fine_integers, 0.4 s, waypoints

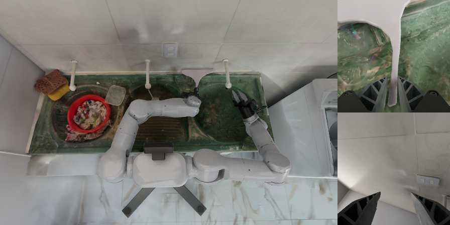R 386 -404 288, 71 55 44, 36 25 -90, 41. L 495 -214 31, 67 -15 -73, -32 -94 -10, 13. Camera -31 -30 1205, 32 -1 -95, -2 -100 1
38613,-40360,28774,-10379,5019,-8337,4075,49518,-21420,3079,28446,-5311,11543,1302

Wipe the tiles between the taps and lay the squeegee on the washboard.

38617,-40351,28762,-10384,5018,-8333,4158,47767,-19665,3811,27672,-6509,11436,0
